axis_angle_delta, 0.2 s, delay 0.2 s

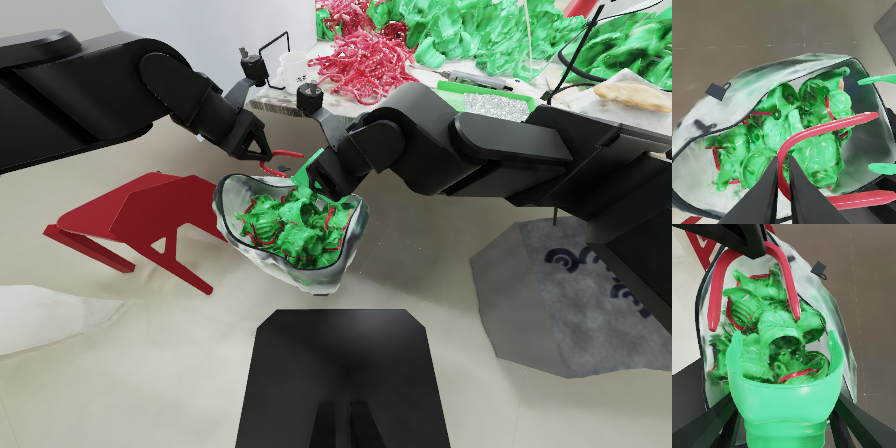R 469 42 38, 34 50 -79, 82 -57 -1, 60. L 517 156 48, 31 -35 -88, -64 -76 8, 8. Base. Camera 222 24 290, 51 -1 -86, 0 -100 1

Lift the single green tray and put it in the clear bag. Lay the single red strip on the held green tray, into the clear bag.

right position: -1.7 0.1 -0.9; rotation: -0.86 0.51 0.01 4.5; gripper: 1.9
left position: 0.3 0.4 -5.6; rotation: 0.75 -0.52 0.42 3.8; gripper: 0.0
base: 0.0 0.0 0.0
